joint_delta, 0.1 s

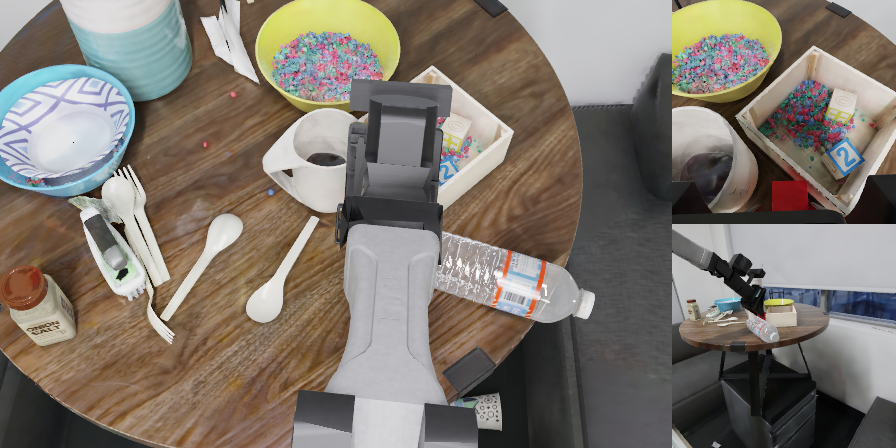R joints -10 128 97 -11 -1 -1, 565 -102 53, 73 -12 -67, -16 -99 0, 41. Camera 147 -11 761, 48 -4 -87, -7 -100 0

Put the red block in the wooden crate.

R498501501500502503501
